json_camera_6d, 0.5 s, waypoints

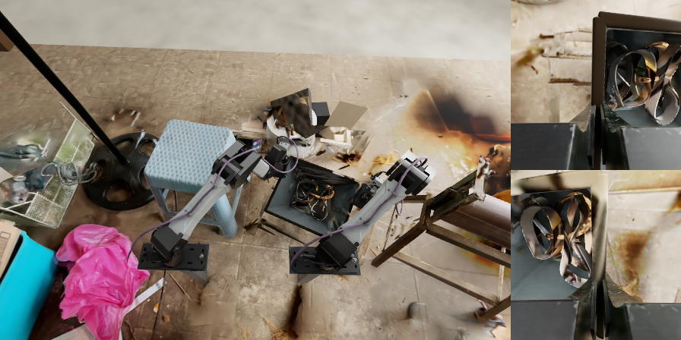R 425 133 1172, -9 -14 99, 83 53 15, 5. L 137 11 1236, 50 -8 86, 86 20 -48, 5. Camera 844, -1 -48 -88
{"right": {"position": [0.425, 0.133, 1.172], "rotation": [0.545, -0.836, -0.066, 0.834, 0.532, 0.147], "gripper": 0.005}, "left": {"position": [0.137, 0.011, 1.236], "rotation": [0.137, -0.976, -0.170, 0.856, 0.203, -0.476], "gripper": 0.005}}

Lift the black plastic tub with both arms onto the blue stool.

{"right": {"position": [0.421, 0.094, 1.105], "rotation": [0.531, -0.845, -0.054, 0.842, 0.519, 0.147], "gripper": 0.000}, "left": {"position": [0.128, -0.020, 1.167], "rotation": [0.115, -0.981, -0.154, 0.869, 0.175, -0.462], "gripper": 0.000}}
